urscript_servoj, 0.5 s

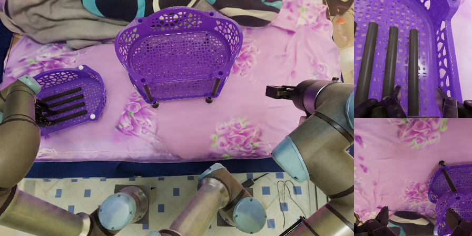R joints 44 -127 110 -96 -70 -40, 373 -294 457, 50 -2 -87, 3 100 -1, 88. L joints 131 -57 92 -104 -108 -68, 382 636 57, -5 -45 -89, -92 -33 22, 57. Camera 121 1 1034, 27 3 -96, 2 -100 -3
servoj([0.7656, -2.2251, 1.9198, -1.6711, -1.2297, -0.6975]) # right
rq_move(0) # right
servoj([2.2915, -1.0012, 1.6018, -1.8235, -1.8825, -1.1791]) # left
rq_move(90) # left

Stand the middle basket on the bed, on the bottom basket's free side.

servoj([2.2925, -1.0292, 1.5814, -1.7762, -1.8827, -1.1774]) # left
rq_move(91) # left
